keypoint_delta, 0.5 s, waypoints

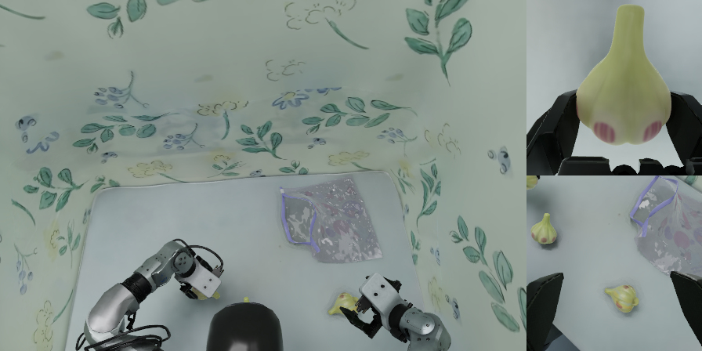R 186 807 151, -49 71 51, 72 0 70, 82. L -170 984 206, 26 94 -21, -58 -3 -82, 57. Camera 1070, -1 88 48, 100 2 0

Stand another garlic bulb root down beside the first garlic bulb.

R500500500500500500500499500 L513525501556465467550465460
